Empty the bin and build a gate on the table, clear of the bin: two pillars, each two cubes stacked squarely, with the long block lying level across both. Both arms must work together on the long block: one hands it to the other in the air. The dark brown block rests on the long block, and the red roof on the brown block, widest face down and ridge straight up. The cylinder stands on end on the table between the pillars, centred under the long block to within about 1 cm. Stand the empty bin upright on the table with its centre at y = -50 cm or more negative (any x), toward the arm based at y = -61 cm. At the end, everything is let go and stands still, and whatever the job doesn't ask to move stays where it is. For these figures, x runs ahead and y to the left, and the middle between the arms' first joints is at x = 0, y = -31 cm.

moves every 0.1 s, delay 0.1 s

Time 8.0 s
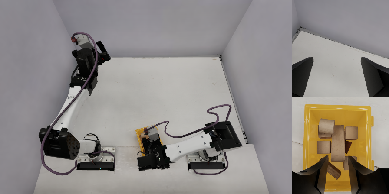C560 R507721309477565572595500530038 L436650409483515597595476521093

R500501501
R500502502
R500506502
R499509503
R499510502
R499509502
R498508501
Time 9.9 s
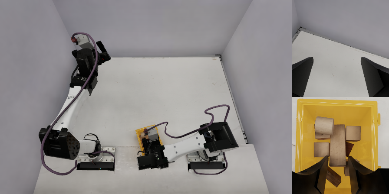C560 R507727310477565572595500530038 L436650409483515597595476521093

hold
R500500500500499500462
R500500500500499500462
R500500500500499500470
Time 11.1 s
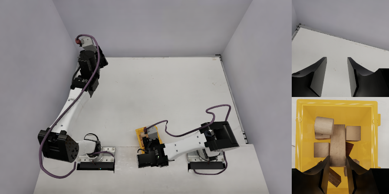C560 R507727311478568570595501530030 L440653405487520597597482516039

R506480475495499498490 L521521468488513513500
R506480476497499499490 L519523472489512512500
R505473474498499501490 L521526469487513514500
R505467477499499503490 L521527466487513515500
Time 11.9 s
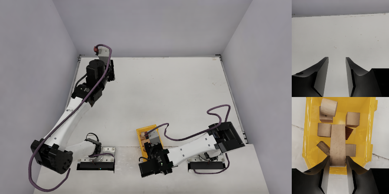C560 R510719301477571566594498535030 L453662389504536593600503494035

R499441496504492508490 L516525468488511514500
R500440501505490507490 L514525466488510515500
R502446503507490505490 L511522469489509514500
R512454514508489506490 L511523467489509515500
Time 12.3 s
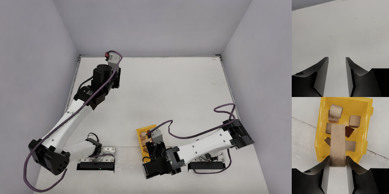C560 R511707299468571563591505541030 L461668381512547588597512480035

R521463523509488506490 L511522467489509515500
R523472525509490505490 L509518471491508514500
R526480529509491506490 L508517472491508513500
R523486531508491506490 L506515474492507513500
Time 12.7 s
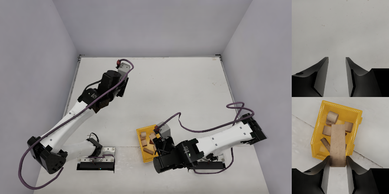C560 R518699303458567561585507552030 L467674372516557580592520467035

R527493533508490506490 L509516473491508514500
R517490524506493505490 L506511481494505511500
R514489520505491506490 L506511482493505511500
R514492519504489505490 L505512481493505511500
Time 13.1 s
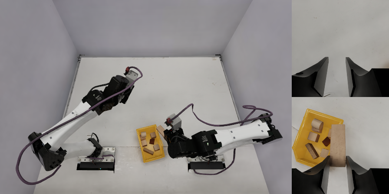C560 R528697314451561562582508556030 L471679365518565574586526457035

R522498524504488504490 L510513476492507512500
R516493518503490505490 L507510481494505510500
R513488515504488506490 L505511481494505510500
R512491515504485505490 L505511481494504510500
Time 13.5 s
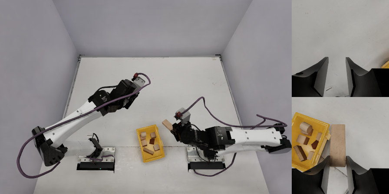C560 R537697322446557562579509560030 L476683358518572567579529447035

R520497521504484504490 L509513476493506511500
R513494515503486504490 L507510481494504509500
R508489511505481506490 L505511481494504510500
R504490509505476505490 L505510481494504511500
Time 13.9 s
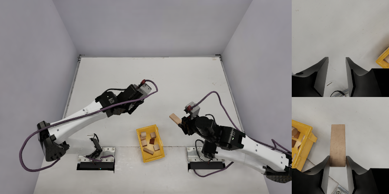C560 R547699330445555563579509561030 L480687352517578560572532438035

R513491517505477506490 L510512476493507512500
R505487512506479507490 L506510481495505510500
R498486505508471508490 L504511481494505510500
R496488505508467508490 L504511479493505510500
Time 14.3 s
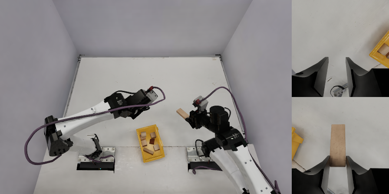C560 R557700338444554562578509562030 L485691346515583554564533431035

R510489515508472509490 L509512475492507511500
R504486511508476508490 L507511479493506510500
R499478512512473509490 L506512478492506510500
R502473516516474509490 L507512476491506510500
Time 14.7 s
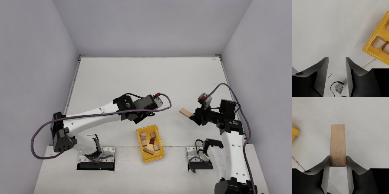C560 R564704343435555552569516570030 L488694341512587548556534424035

R513473525516478509490 L511513472490508511500
R515478525513482509490 L515518466488510514500
R509481519512483508490 L515521462487512515500
R500479511513487507490 L509516468489509513500
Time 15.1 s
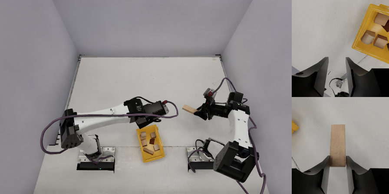C560 R571704349425550543557517580030 L494698334508591540545533417035

R496475507513491506490 L508516467488510514500
R492477505510494506490 L508515466488510515500
R491479503507496507490 L507512471490509513500
R492480505505498507490 L506516470489510514500
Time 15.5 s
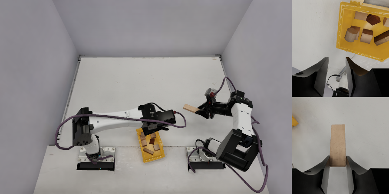C560 R573703351421548539550511586030 L501704325502595530532528410035

R492480505504499507490 L501516472489509514500
R493480506504499507490 L501512476490509513500
R494482505504499507490 L497514484492507511500
R494488503502500506490 L490514492494506510500
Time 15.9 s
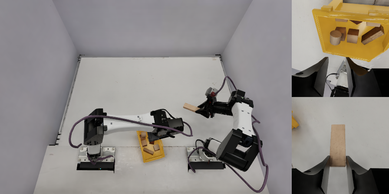C560 R572700352420545540549509587030 L505709318496597522523523405035

R495494500501500504490 L487513498495504508500
R497497499 L485513500496503508500
L485514500497503508500
L486514502497502507500
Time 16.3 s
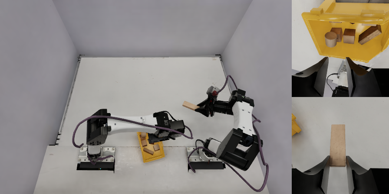C560 R571698352418541540548510587030 L505712317494598519518520404035

L487513503498501506500
L487512504498501505500
L487512504498501505500
L487510503498501505500
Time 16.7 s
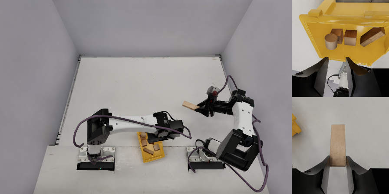C560 R571697352418541540548509587030 L504715318493598519517520404035

R501502500 L488506502498501505500
R501502500 L489504500498500505500
R501502500 L489503499498500505500
R501502500 L489503499498500505500
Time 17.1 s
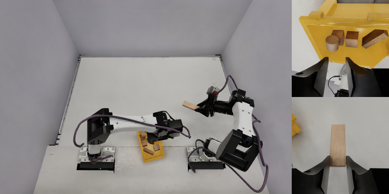C560 R571697352418541541548509587030 L504716319492598519517520403035

R501502500 L489503499499500505500
R500502500 L489503499499500505500
R500502500 L491502499499501504500
R500502500 L493501499499501503500
R501502500 L495500499
R501502500 L497500499
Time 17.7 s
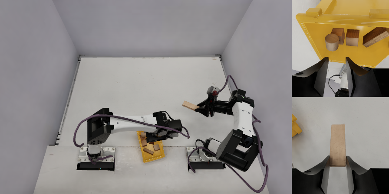C560 R571697352418541541548510587030 L502717319490598518516519403035

R501502500
R501502499
R501502500
R500502499
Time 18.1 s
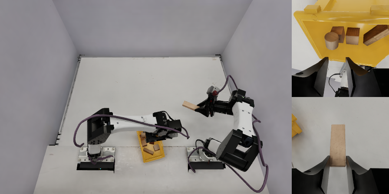C560 R571697352418541541548510587030 L501717318489598517516519403035

R500502499
R500502499 L501503502
R501502500 L500506504
L500513507499501501500
L500518511
L502520510499502500500
L504520509
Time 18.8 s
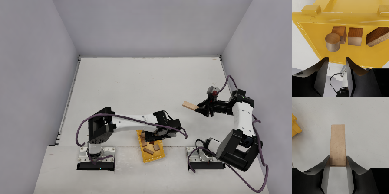C560 R571697352418541540548510587030 L499720320485598516515518403035

L506517506500502497500
L507514505500501496500
L507511504501501496500
L506510504501500496500
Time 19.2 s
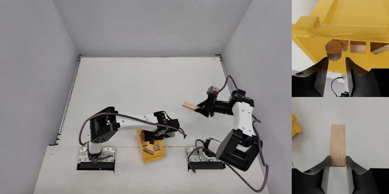C560 R571698352418541540548511587030 L499725322485598516513518402035

L506510504501500497500
L505511504
L505510504
L504509503
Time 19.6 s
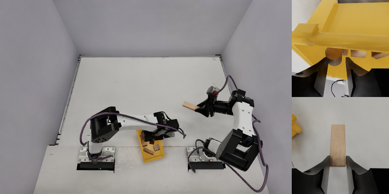C560 R571698352418541540548511587030 L499727322485598516513518402035

L505506503
L505504503501500497500
L505502503501500497500
L504502502
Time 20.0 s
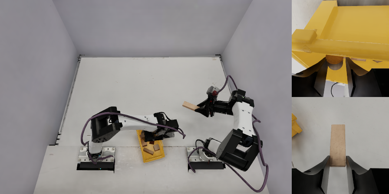C560 R571698352418541540548511587030 L499729322486598516513518402035

L504501502
L504501502
L504501502
L503500502
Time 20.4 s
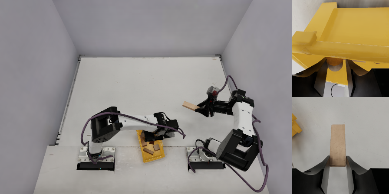C560 R571698352418541540548510587030 L499729322487598516513518402035

L502500502
hold
hold
hold
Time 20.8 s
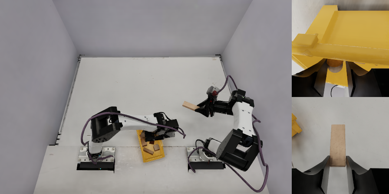C560 R571698352418541540548510587030 L500730323488598516513518402035

hold
L499499500500500500465
L499499500500500500465
L499499500500500500471
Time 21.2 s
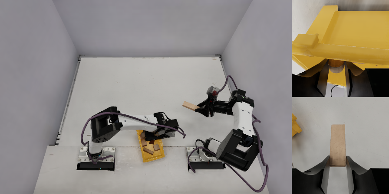C560 R571698352418541540548510587030 L500730323488598516514518403030

L499499500500500500471
L500499500500500500471
L500497499
L501495498
L502487496
L503480495
L507464491500501495490
L510451487500501490490
L512440483500503483490
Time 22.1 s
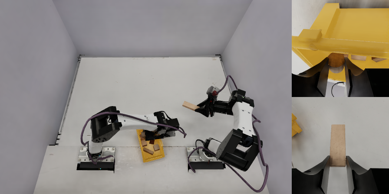C560 R571698352418541540548510587030 L500726323488598516513518402030

L514433479500503477490
L512445490499503474490
L511461503498503473490
L510480516497503473490
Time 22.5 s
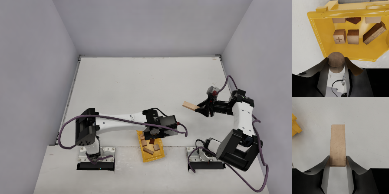C560 R571698352418541540548510587030 L503709320509598518513517402030

L511493525497505473490
L516497529498506470490
L522494530500508467490
L527492530501510464490
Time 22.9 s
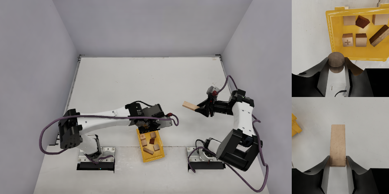C560 R571698352418541540548510587030 L500709328528595516517512402030

L530491531502510463490
L531492532502511462490
L531492532503512462490
L531490532503512461490
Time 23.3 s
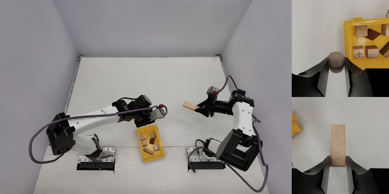C560 R571698352418541540548510587030 L500712337551585514518506402030

L532486532505512461490
L532483532506513460490
L532482532507513460490
L530488533506513460490
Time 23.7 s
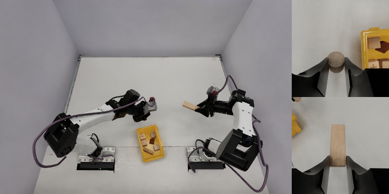C560 R571698352418541540548510587030 L502716347573567513517501401030

L528493532506513461490
L526493531507514461490
L524490532509513461490
L523487531510513462490
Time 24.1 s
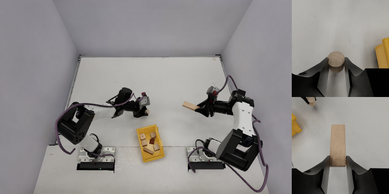C560 R571698352418541540548510587030 L505723358589545510513495401030

L520486527510512465490
L517480518511511472490
L515479511511510479490
L513478508511509484490
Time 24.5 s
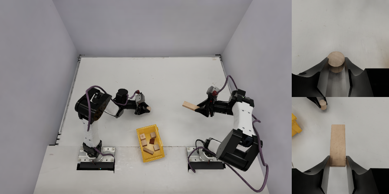C560 R571698352418541540548510587030 L507729366597523507509492401030

L511484507510507488490
L508493507507506491490
L506496505505505493490
L506493504505505494490
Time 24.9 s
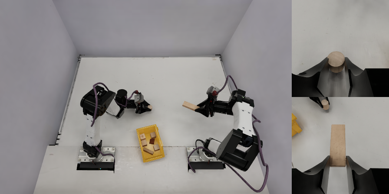C560 R571698352418541540548510587030 L509729368599515505506497400030

L506493504505504495490
L505494504505504495490
L505497504504504496490
L505499503503504496490
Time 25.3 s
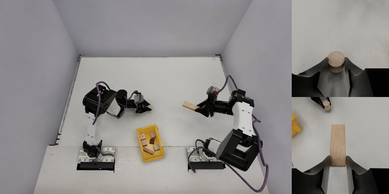C560 R571698352418541540548510587030 L509730369599513505505499400030

L504496502503504496490
L505493502503504496490
L504491501503504496490
L504491501503504496490
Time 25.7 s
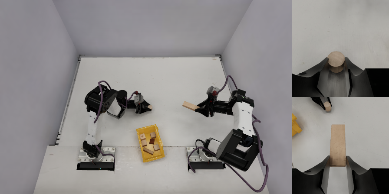C560 R571698352418541540548510587030 L509732369599513505505498400030

L504491501503504496490
L504492501503504497490
L504493500502503497490
L503495499501502498490
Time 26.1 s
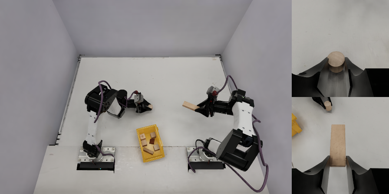C560 R571698352418541540548510587030 L510730370599511503503500400030

L501498499
hold
hold
hold
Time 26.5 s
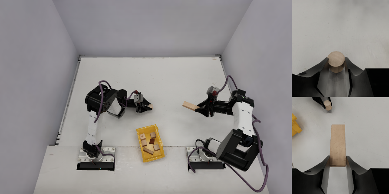C560 R571698352418541540548510587030 L510729369600509502502501400030

hold
L500502500
L500503500
L501506500
L502507499500500501490
L502507499
L502506500
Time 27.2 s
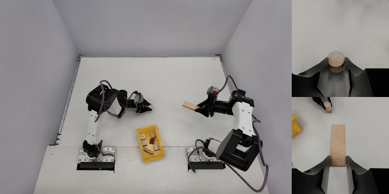C560 R571698352418541540548510587030 L510731369600510502502500400030

L501505501
L501505501
L501503501
L501502501
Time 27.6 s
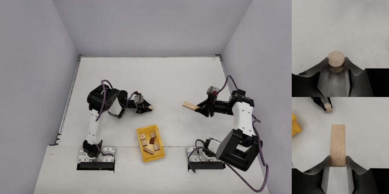C560 R571698352418541540548510587030 L510733369599510502502499400030

hold
hold
hold
hold
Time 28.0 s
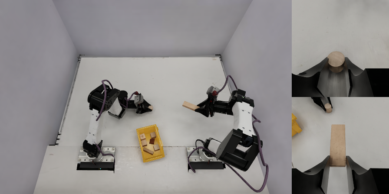C560 R571698352418541540548510587030 L510733369599510502502499400030

L501500501502500500521
L500500501502500500521
L500500501502500500520
hold
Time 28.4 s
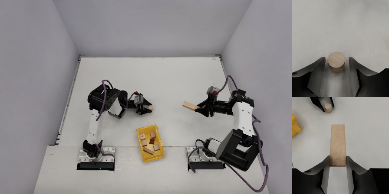C560 R571698352418541540548510587030 L510733369600510502502500400048

hold
hold
hold
L500498500
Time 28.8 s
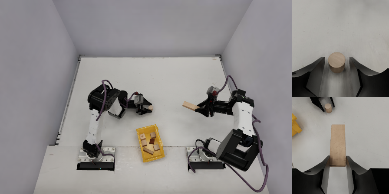C560 R571698352418541540548510587030 L510733369600510502501501400049

L500495500
L499487500
L498480501
L495469497499499501488
L493458493499498502488
L495461478498497506490
L498469467496496510500
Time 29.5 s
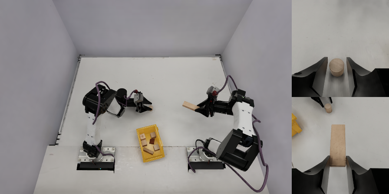C560 R571698352418541540548510587030 L510724369600510502502503400038

L500482461494495513500
L502492455492494515500
L500498455491492517500
L498501455491490519500
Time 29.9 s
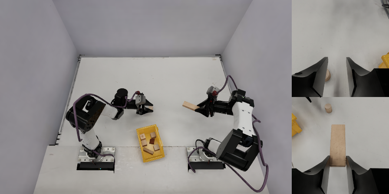C560 R571698352418541540548510587030 L512713358598517504503504400037

L496505468492491516500
L494508469493491516500
L493513466492490518500
L494512457491489520500
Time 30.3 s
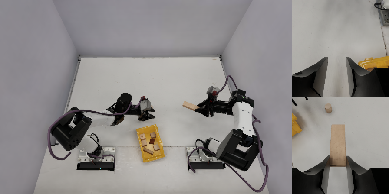C560 R571698352418541540548510587030 L514710347596528508508503400037

L494507465493491515500
L492507469493489515500
L492509471493487517500
L494507463493487519500
